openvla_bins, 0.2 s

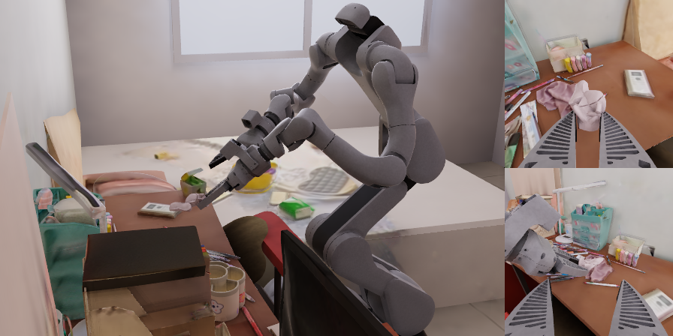R -81 5 1878, -56 64 -52, -79 -21 58, 119. L -148 104 1791, -75 60 26, 12 -26 96, 42. Camera 835, 0 -94 -34

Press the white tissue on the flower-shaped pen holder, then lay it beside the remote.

123 116 147 127 135 132 255 123 125 149 132 127 127 82
